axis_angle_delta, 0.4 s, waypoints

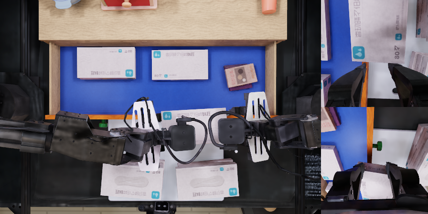R -43 -177 141, -2 34 -94, -100 -6 0, 35. L -59 9 146, 4 -35 -94, -100 -9 -1, 35. Camera 1 -3 755, -1 1 -100, 0 -100 -1

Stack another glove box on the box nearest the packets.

right position: 6.1 3.0 0.5; rotation: 0.94 0.24 -0.22 2.2; gripper: 3.4
left position: 6.8 0.9 -0.4; rotation: -0.79 0.45 -0.41 2.3; gripper: 3.4
